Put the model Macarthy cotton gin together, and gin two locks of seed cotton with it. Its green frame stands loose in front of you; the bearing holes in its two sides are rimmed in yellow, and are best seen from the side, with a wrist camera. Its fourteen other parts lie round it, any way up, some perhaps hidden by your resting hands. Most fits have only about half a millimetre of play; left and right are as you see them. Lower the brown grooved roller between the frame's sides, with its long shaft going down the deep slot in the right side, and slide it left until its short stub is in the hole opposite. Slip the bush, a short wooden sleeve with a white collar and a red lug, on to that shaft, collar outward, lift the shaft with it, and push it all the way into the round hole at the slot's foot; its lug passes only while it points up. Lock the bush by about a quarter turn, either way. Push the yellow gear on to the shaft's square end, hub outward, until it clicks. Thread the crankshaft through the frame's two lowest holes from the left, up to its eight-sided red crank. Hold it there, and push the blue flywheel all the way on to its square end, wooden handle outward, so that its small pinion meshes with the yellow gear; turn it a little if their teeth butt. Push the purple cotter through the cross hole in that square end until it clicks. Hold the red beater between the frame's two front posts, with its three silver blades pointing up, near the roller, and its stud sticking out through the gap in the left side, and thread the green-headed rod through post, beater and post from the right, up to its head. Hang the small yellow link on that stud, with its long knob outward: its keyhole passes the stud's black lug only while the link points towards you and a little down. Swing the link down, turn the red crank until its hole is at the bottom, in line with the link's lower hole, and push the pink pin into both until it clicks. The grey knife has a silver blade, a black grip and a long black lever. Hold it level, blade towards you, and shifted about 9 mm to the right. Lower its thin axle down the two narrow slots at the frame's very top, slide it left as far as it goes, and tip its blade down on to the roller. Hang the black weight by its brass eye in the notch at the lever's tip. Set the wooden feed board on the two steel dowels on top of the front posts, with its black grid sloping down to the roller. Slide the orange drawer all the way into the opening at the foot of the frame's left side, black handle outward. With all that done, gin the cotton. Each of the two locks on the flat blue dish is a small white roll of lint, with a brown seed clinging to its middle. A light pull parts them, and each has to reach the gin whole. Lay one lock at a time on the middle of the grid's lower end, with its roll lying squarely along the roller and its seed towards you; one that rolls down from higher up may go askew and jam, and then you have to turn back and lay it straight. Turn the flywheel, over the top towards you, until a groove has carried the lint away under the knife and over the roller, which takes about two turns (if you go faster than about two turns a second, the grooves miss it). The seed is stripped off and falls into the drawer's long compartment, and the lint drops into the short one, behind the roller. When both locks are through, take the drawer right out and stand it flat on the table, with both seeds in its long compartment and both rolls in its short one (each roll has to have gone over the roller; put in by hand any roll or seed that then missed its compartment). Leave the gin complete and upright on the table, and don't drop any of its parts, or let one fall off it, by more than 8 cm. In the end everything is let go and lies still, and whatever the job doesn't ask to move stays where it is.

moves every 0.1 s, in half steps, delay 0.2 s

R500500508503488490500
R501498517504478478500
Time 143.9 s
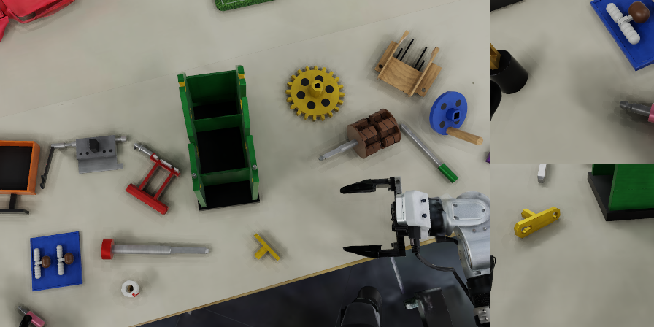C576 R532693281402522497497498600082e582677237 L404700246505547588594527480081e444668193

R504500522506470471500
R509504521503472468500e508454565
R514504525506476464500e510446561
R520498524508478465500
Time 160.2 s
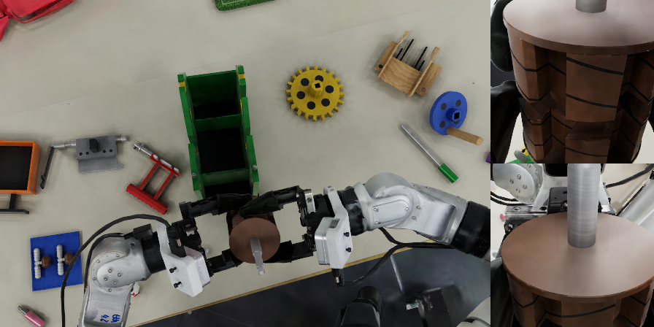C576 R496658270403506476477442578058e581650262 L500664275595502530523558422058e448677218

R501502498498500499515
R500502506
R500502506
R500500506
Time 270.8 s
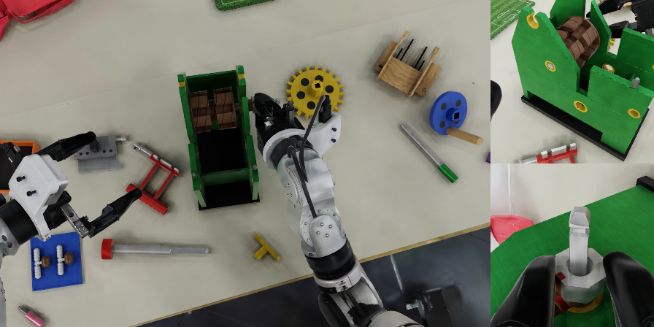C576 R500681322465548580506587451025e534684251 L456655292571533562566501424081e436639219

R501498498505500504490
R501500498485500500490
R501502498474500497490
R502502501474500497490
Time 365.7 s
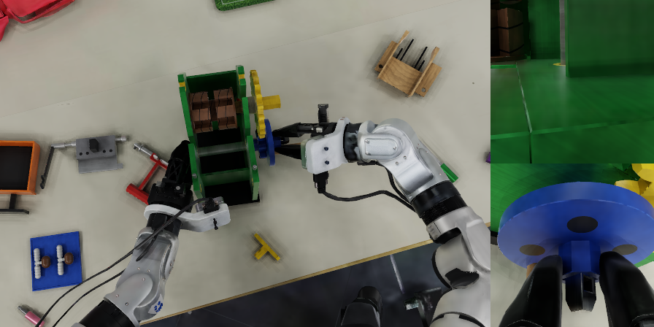C576 R507694311411543513486446583019e568669265 L474695307521525594500597474040e443665227

R498500499516500502490 L497496503
R500500500532500505490 L498496501
R500498500544500506490 L498496501
R500498500548500507490 L498496501
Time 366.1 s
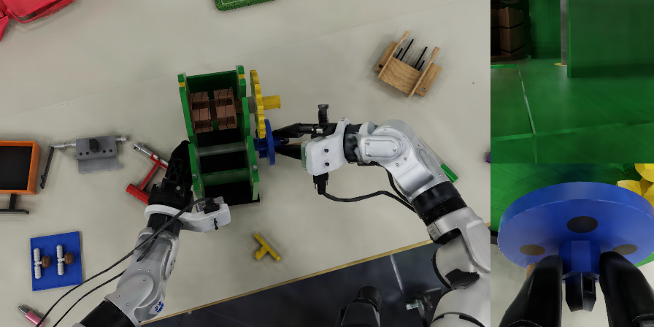C576 R507694311410541517487440579019e569669264 L474695307521525595500597475040e443665227

R500498500548500506490 L497498503
R500498500548500506490
R500500500530500504490
R501500498514500502490
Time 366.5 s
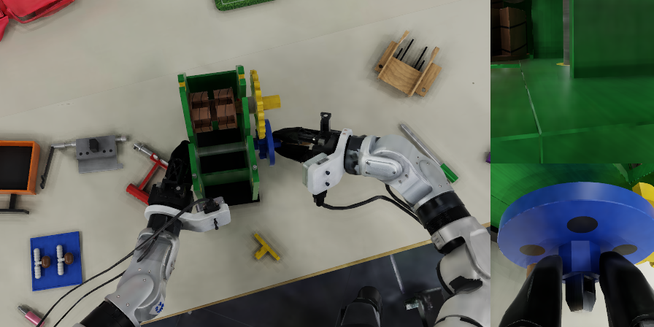C576 R507693312409531528490419558019e570671262 L474694307521525595500597475040e443665227

R501502498502500501520
R501502498500500500520
R501500498500500500516
R504498499
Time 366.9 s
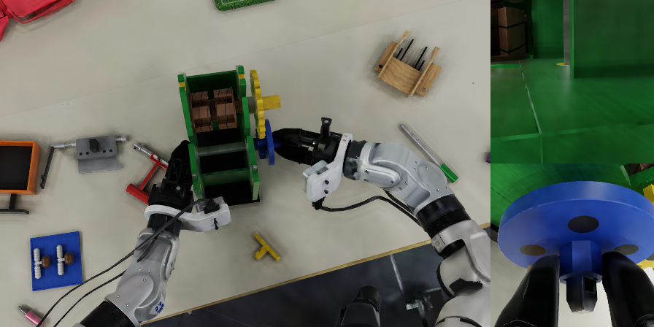C576 R506694312409528529491416553035e571671261 L474694307521525595500597475040e443665227

hold
hold
hold
R512486479 L472488488
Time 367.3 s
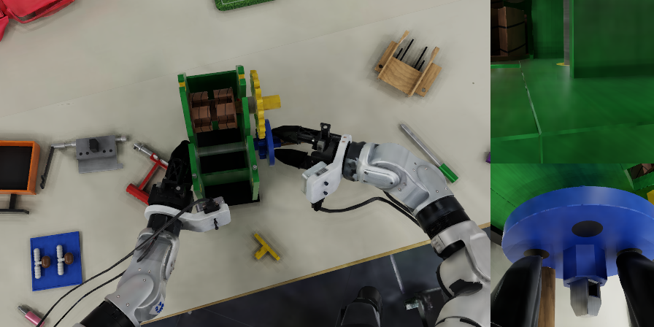C576 R506694311409528529491416553037e571671260 L474694307521525595500597475040e443665227

R522472459 L449480475
R515466461 L453478476
R528470475502502492500 L438480482495490488500
R556484487504508480500 L436484477488488476500
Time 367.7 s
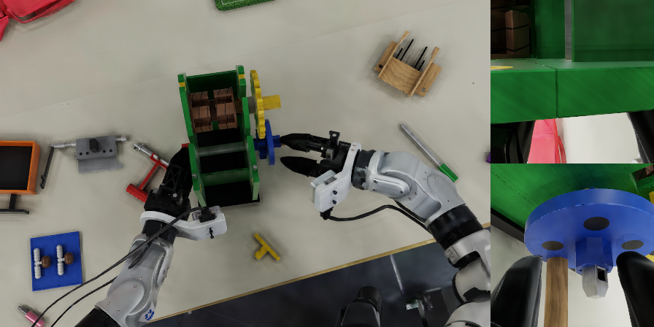C576 R510692306409530530490416553037e577669257 L472693303525525593500597474040e440662223

R553492490502508480500 L441486481488486478500
R551492496504508478512 L448486485487486473540
R562498501504512470512 L447486483484486468540
R579504502505512462507 L438482476482486462528
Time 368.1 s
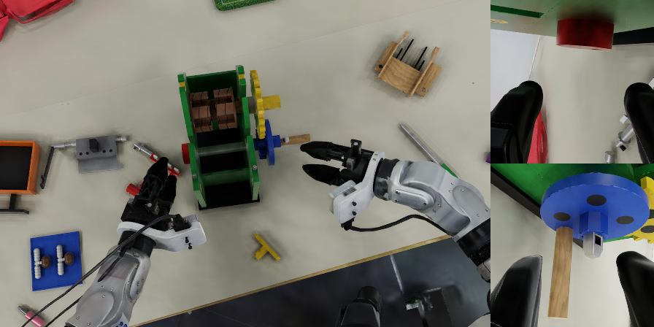C576 R519690304415540534481417552042e585663252 L467691299528528592515593467053e437657218

R577500501505512460500 L436474476484486460509
R575502501505510460500 L445462476489486457500
R577502501505508460500e516450480 L445456476491486458500
R576502503505506460500e511454482 L448454479492486456500
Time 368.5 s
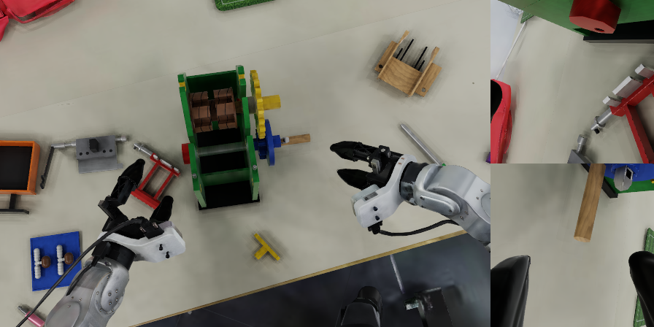C576 R532692304428558539465422552049e589654249 L462689293533530589535584458081e436653213

R580502504506506458500 L447454481491484458500
R583502507506504456500 L454458480494484457500
R583500509506504456500 L456464481493484459500
R582500513506504458500 L462472481494484457500
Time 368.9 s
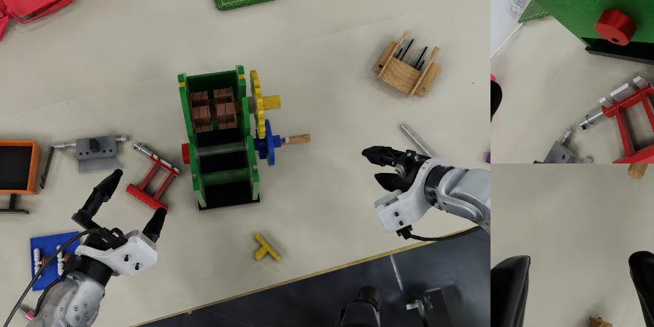C576 R548694302449575542446435553049e591643245 L458681287540525588560566455081e435647208

R584500514506502458500 L464478481491484458500
R584496518510502457500 L473484480491486458500
R586494518509500455500 L481490480493486459500
R589496515507498454500 L491490479495486459500
